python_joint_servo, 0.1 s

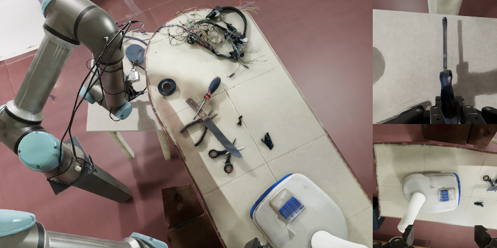R joints 44 -128 111 -95 -70 -42, 372 -333 434, 49 -2 -87, 0 100 -2, 87. L joints 110 -29 131 -200 -98 -136, 377 503 -245, 19 -9 -98, -43 -90 0, 24. Camera 250 -163 1149, 18 27 -95, 83 -55 0
right.servo_j([0.767, -2.230, 1.936, -1.666, -1.222, -0.739])
right.gripper.move(0.087)
left.servo_j([1.917, -0.509, 2.279, -3.492, -1.715, -2.370])
left.gripper.move(0.024)

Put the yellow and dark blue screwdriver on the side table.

left.servo_j([1.921, -0.447, 2.247, -3.524, -1.714, -2.375])
left.gripper.move(0.000)
